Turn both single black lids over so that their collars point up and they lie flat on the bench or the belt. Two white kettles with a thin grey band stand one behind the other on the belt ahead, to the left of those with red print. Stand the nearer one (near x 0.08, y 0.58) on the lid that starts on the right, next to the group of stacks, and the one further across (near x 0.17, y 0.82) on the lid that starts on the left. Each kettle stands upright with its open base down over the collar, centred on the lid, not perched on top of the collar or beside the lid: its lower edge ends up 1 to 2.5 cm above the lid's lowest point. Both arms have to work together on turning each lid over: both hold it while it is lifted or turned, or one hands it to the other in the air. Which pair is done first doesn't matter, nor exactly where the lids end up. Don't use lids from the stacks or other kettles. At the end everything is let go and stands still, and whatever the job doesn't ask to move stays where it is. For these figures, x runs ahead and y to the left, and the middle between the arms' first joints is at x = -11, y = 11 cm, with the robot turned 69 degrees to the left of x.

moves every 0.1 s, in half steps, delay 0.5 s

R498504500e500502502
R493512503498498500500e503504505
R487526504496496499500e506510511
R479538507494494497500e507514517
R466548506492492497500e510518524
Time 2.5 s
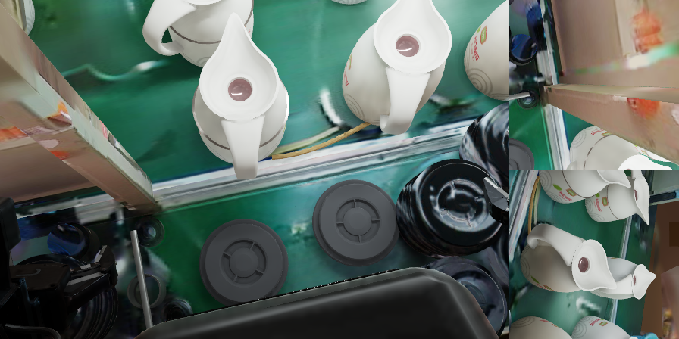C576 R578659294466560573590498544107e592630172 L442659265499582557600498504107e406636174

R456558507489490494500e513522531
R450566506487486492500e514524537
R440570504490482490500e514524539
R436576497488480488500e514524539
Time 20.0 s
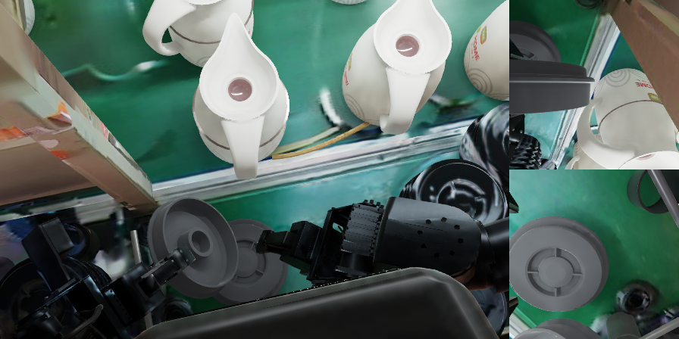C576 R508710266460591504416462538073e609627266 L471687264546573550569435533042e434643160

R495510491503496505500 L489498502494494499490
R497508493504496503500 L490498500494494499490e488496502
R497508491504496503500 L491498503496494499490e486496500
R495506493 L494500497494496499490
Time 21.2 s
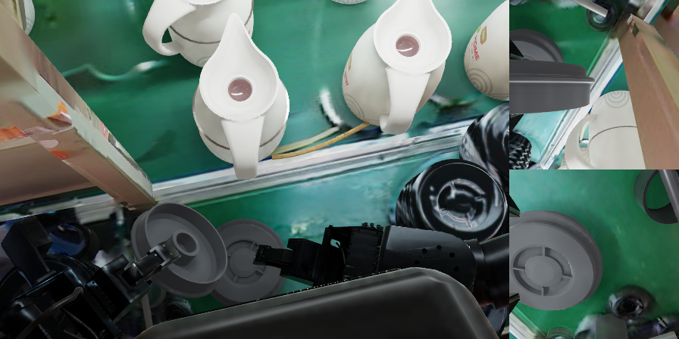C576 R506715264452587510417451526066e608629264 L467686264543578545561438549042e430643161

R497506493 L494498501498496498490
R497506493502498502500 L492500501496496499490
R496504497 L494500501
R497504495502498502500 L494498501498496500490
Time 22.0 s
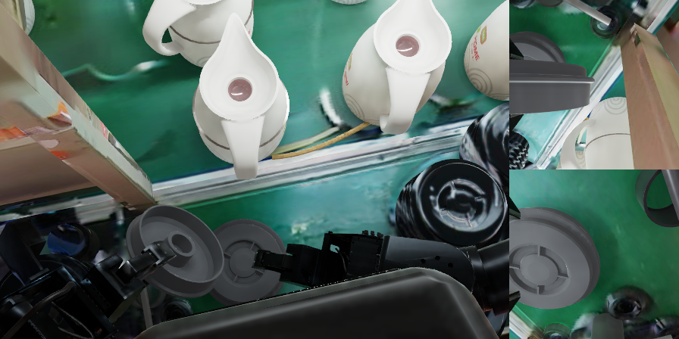C576 R505717263449585513418448522064e608630264 L466686264543580542558440555042e430643161

R498500498
hold
hold
R500510498
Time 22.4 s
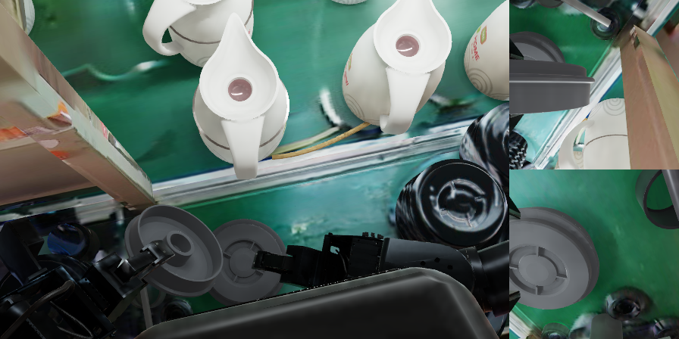C576 R505717263449585513418447521064e608630264 L465686264543580542557440556042e430643161

R503522496
R503528494
R503528494
R501528496
R500530498
R500530498
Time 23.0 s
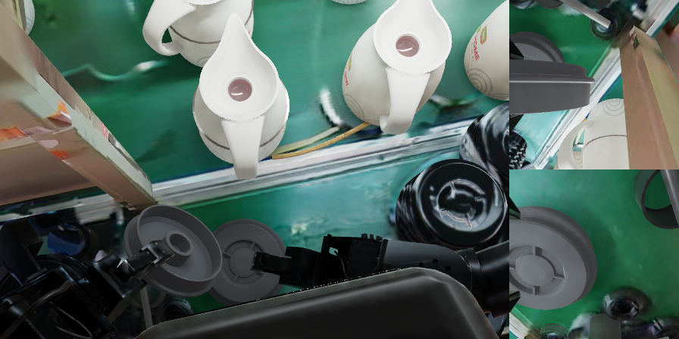C576 R505719263448584513418446521064e607631263 L465686264543580543557440556042e430643161

R500528498
R500516498
R500506498
R500502498500498500460
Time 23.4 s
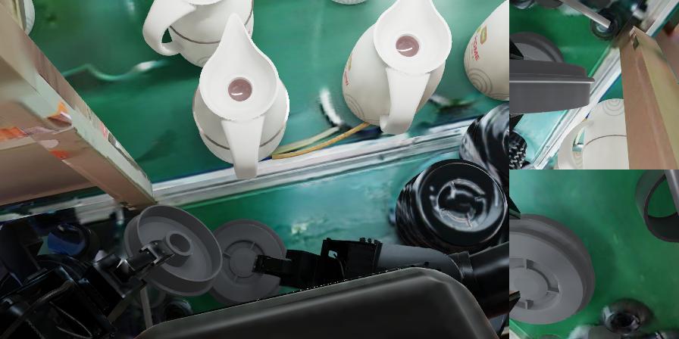C576 R505724262448584513418446521064e605633263 L465686264543580543557440556042e430643161

R500502498500498500460
R500500502500500500460
R504502503500500498460
R502502502500500498460
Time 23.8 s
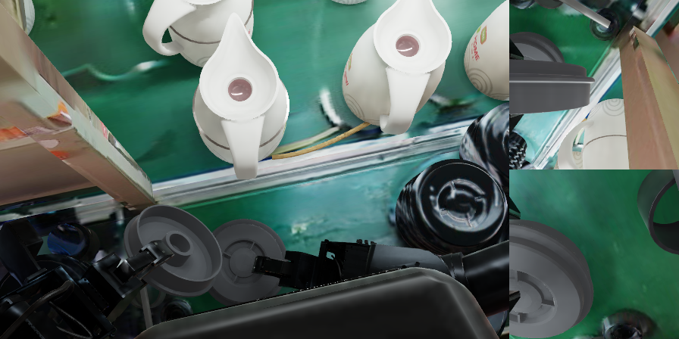C576 R505728262448585513418447521064e604634262 L465686264543580543557440556042e430643161

R502502502500500498460
R500492502
R495480503
R493472505
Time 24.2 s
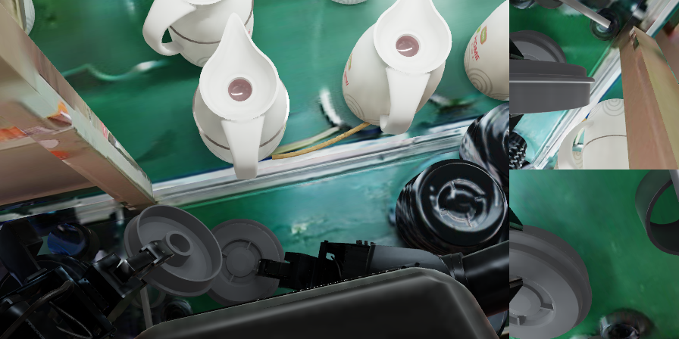C576 R505728262448584513418446520043e604634262 L465686264543580543557440556042e430643161

R491470505502500502460
R489470506502500502463
R489472506500500500466
R489470506500502500468
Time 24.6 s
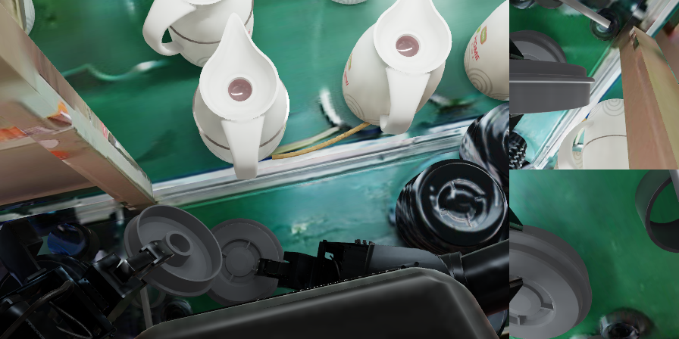C576 R504726262449585512417447520040e604634263 L465686264542580543557440556042e430643161

R489470506502502502469
R489470506502500502471
R489470506500500500472
R491468507498502498474
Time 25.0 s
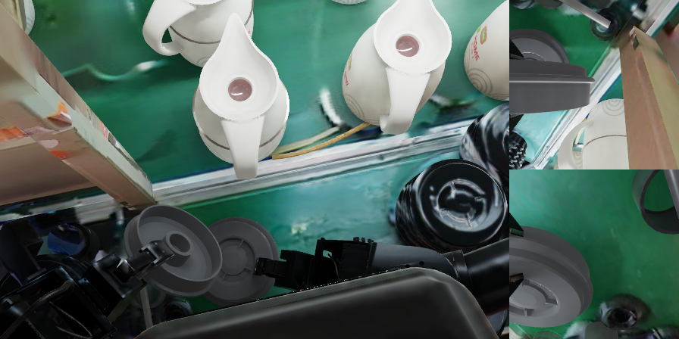C576 R503721262449585512417447520031e604633264 L465686264542580543557440556042e430643161

R495468505494504497475
R497468504490508496476
R501466504489510492477
R502466502487510492490
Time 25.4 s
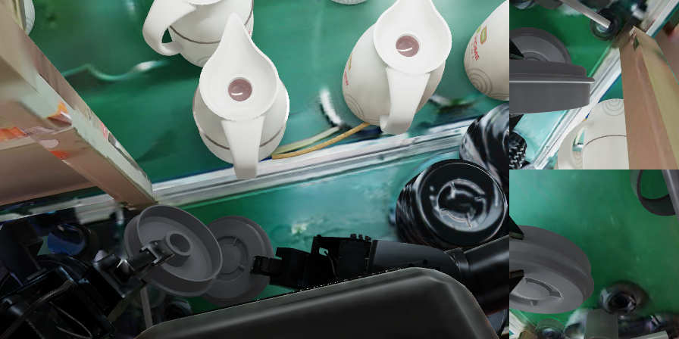C576 R501716263449585512417448521026e605632265 L465686264542580543557440556042e430643161

R500466502485510491490
R501466504485512491490
R499464504485512491490
R495476503492506497490
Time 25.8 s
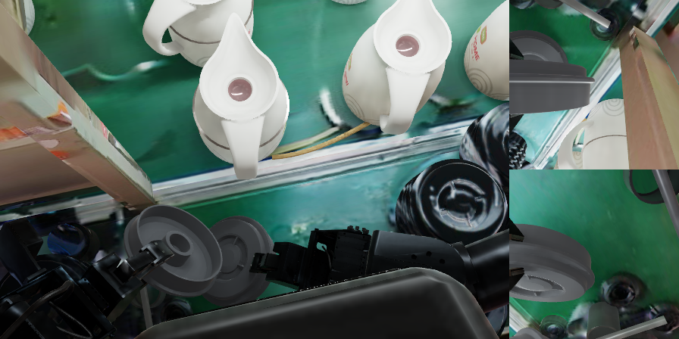C576 R502710262455589508416455528023e605630266 L465686264542580543557440556042e430643161

R491486507
R495494503
R495494503
R495494503
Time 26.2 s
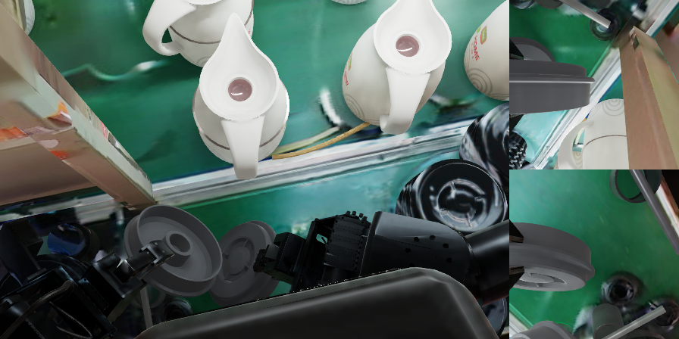C576 R504705262464593500415467541021e604630267 L465686264542580543557440556042e430643161

R495494503
R496496501
hold
hold
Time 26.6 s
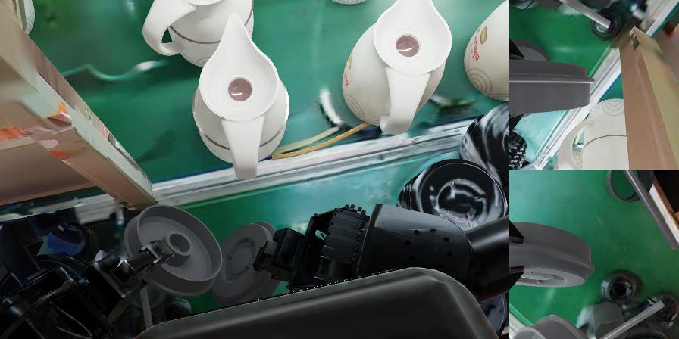C576 R503704262464593500415467541020e604630268 L465686264542580543557440556042e430643161

hold
R505502507498502498490e502498500
R525506522494506489490e505492505
R554510542488514478490e511482508
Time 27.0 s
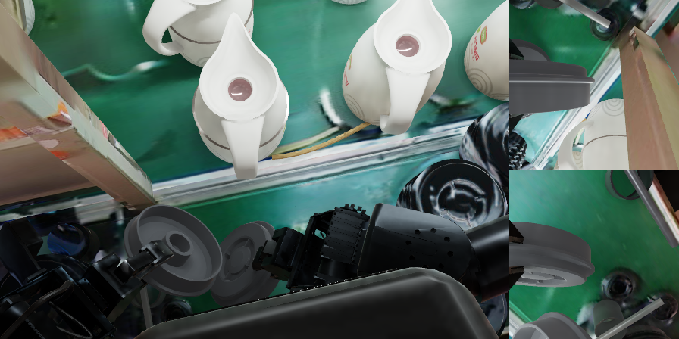C576 R503703262463593500415466541020e604629268 L465686264542580543557440556042e430643161

R573504559482522473490e516472513
R590496568475526467490e520466514
R602484570470530462490e524460514
R597464563467532466490e524458512
R580442556468530474490e525456510
R567430550467528482490e525458508
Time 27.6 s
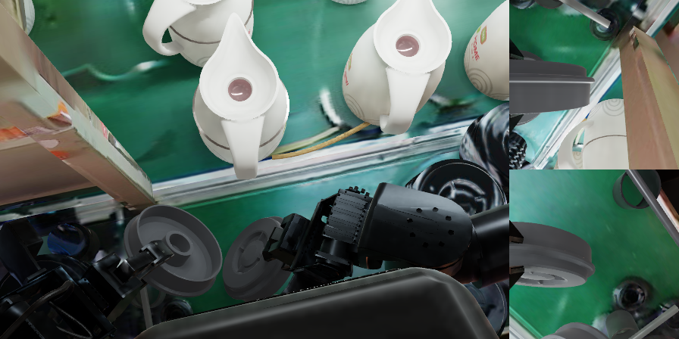C576 R510704268474596493416480550021e606626269 L465686264542580543557440556042e430643161

R554424540469526489490e523460506
R543426532475522492490e520466503
R531440521481516495490e514474502
R516462515488508498490e508484501
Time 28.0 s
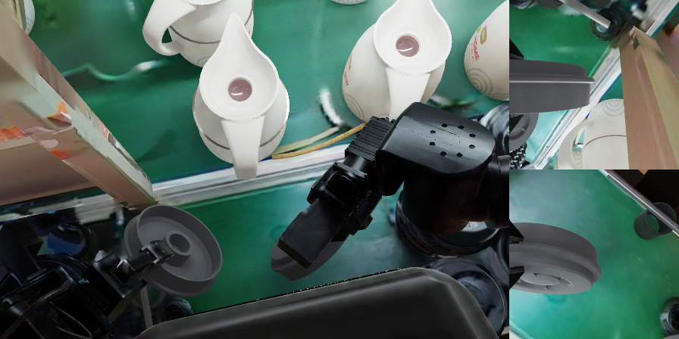C576 R530697278494595471428516567020e610619272 L465686264542580543557440556042e430643161

R509484508494504499490e502494500
R504496503
hold
R503502496
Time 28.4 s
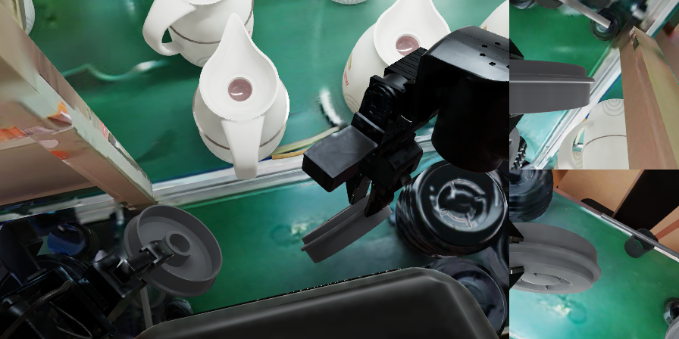C576 R538682283494588452440535572020e614612273 L465686264542580543557440556042e430643161

R503502496
R503502496
hold
hold
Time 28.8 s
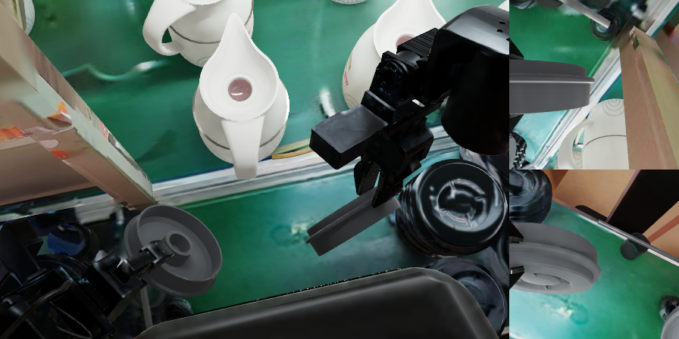C576 R539680285493587451441536572020e614611273 L465686264542580543557440556042e430643161

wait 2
L506506503e501504504
L525524510496498497490e508512512
L556544520495496495490e519520521
L583556524e528526529
L604556524e533528532
L612552521e535528534
L609540516502506498490e533524534
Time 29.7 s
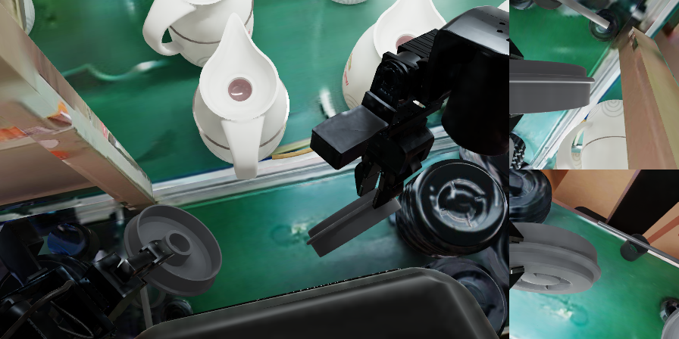C576 R539681284493587450441537572020e615611273 L466688264542580542556441558042e431644162

L593528512504508501490e526520527
L562514506502506500490e517512519
L528504503e507506509
L508500501
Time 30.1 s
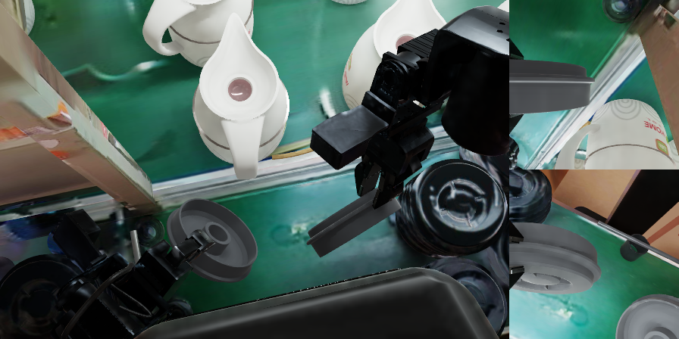C576 R539681284493587450441537572020e615611273 L481698269541581542555441559042e436648167

hold
hold
hold
L504510501
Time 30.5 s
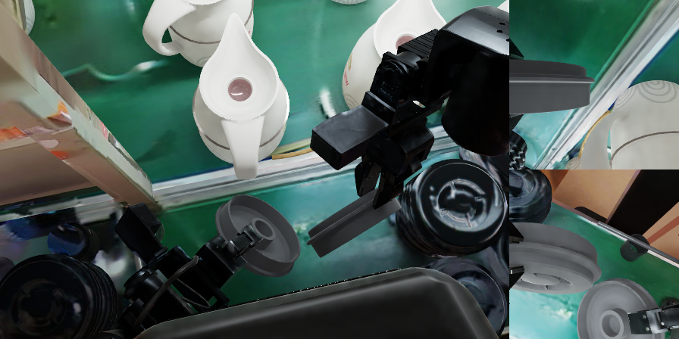C576 R540681284493587450441537572020e615611273 L496704271542580542557440556042e440651171

L504520501
L504526501
L504524501e478500510
L497520493500500500508e469496505
L489518484
L485516481500500500514
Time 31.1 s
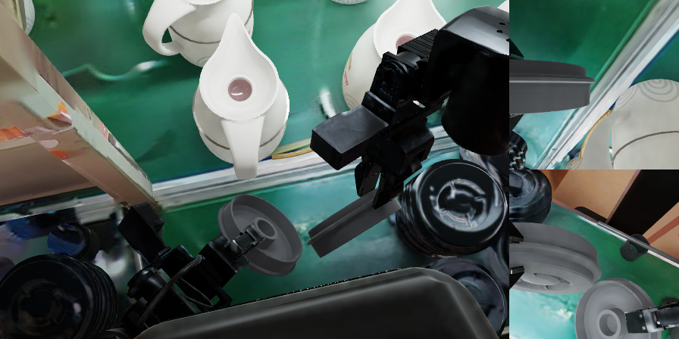C576 R540681284493587450441537572020e615611273 L497706271542580542557440556042e440651172

L483516481
L479516482500500502496
L481516483500500502491
L481516483498500500495
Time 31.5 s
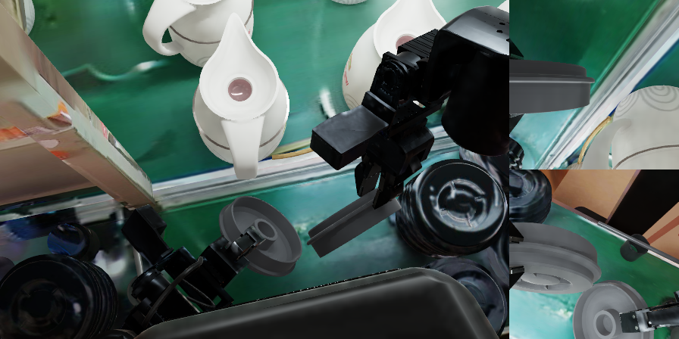C576 R540681284493587450441537572020e615611273 L496709271542580542557440556042e437651173

L481518483e479490492
L479522482
L481522481
L481524479
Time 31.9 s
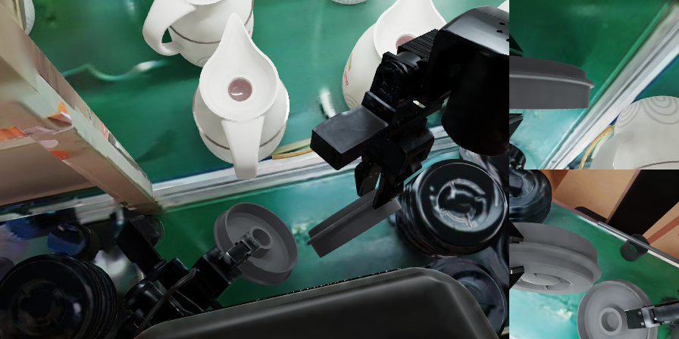C576 R540681284493587450441537572020e615611273 L493712268543580543557439556046e434649170

L479526478
L477530478
L477532478497500506514
L475534478497500506500
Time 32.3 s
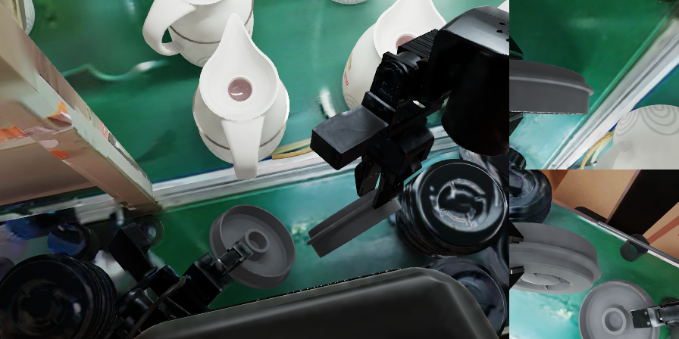C576 R540681284493587450441537572020e615611273 L491713266544579543556438556048e432648169

L483522483498500502496
L489522494
L496524499
L498518500500500502504
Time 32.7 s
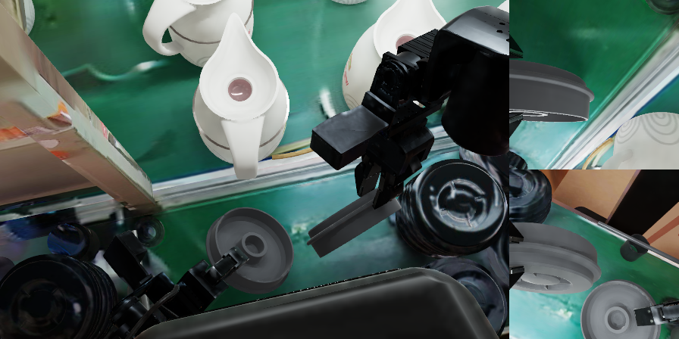C576 R540681284493587450441537572020e615611273 L488717263543579543557439556054e430647167

L495510493500500500508
L493502491500500500508
L488492488498500500512
L488478490500500500509
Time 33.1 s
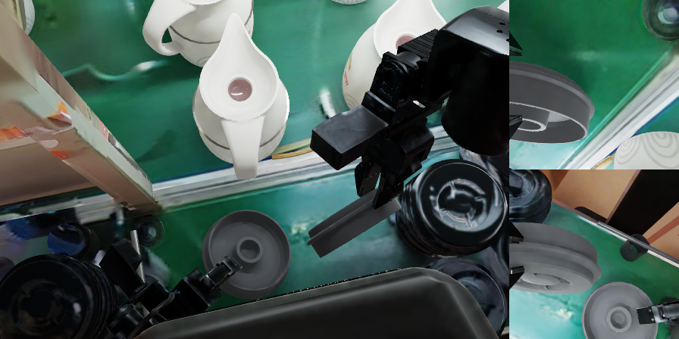C576 R540681284493587450441537572020e615611273 L486721261543580543557440556054e429646167

L487474492500500502505
L491474490
L489472492
L489476492
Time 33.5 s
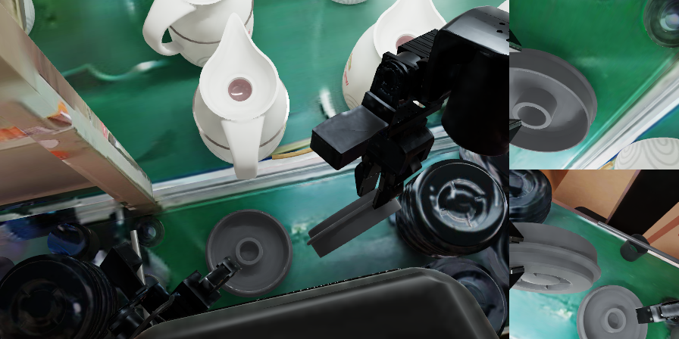C576 R540681284493587450441537572020e615611273 L486722260543580542557440556062e429646166

L492488497
L496498497
L496500499
L496500499
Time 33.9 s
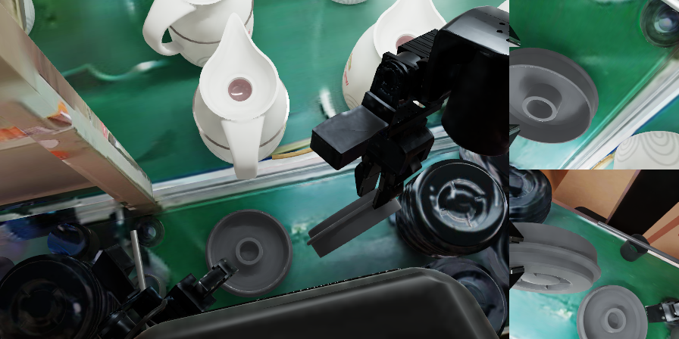C576 R540681284493587450441537572020e615611273 L484716258543580542557440556069e427643164

L496500499
L496502499
hold
hold
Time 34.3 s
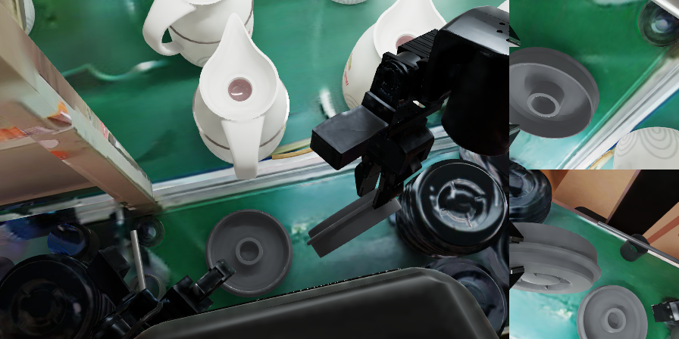C576 R540681284493587450441537572020e615611273 L484714258542580542557440556069e426643163

hold
L502500502502502500500e498500502
L506496511508506503500e494502509
L514492525515512507500e488506520
L524484539523516510500e483510530
L528478547530522513500e480512537
L538470551538528517500e476512545
L544462554542530517500e471510552
L550456551546534516500e468508555
L553450546550540519500e466504559
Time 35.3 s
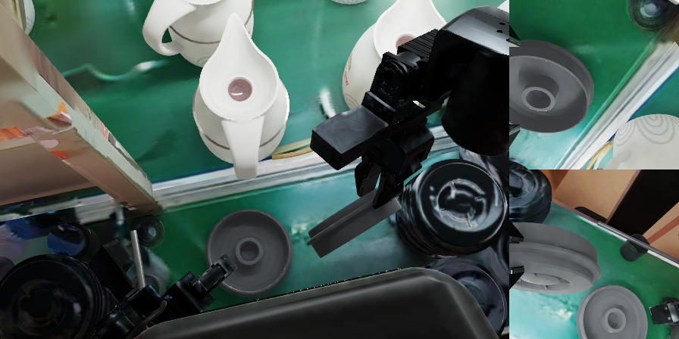C576 R540681284493587450441537572020e615611273 L485713263541578547564438546069e423643167

L555448534551542521500e463500561
L557444524554544519500e463496561
L558448508552548519500e464492559
L554454495550548519500e464488557
